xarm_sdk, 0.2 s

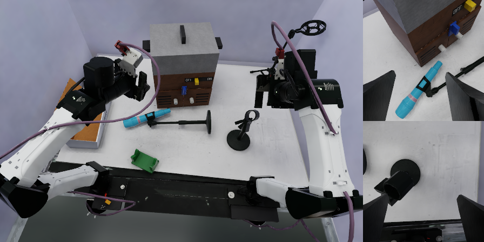R 252 -305 314, 66 -9 -75, -3 -99 10, 86. L 299 155 318, 84 -43 -32, -48 -88 -8, 61. Camera -188 -13 849, 53 2 -85, 7 -100 2
right.set_servo_cartesian([251.9, -305.4, 313.5, 172.5, -41.1, 3.4])
right.set_gripper_position(850)
left.set_servo_cartesian([299.2, 155.4, 318.4, -166.4, -70.7, -41.4])
left.set_gripper_position(606)

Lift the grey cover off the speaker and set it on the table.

left.set_servo_cartesian([332.5, 132.0, 363.6, -161.7, -77.9, -42.4])
left.set_gripper_position(590)
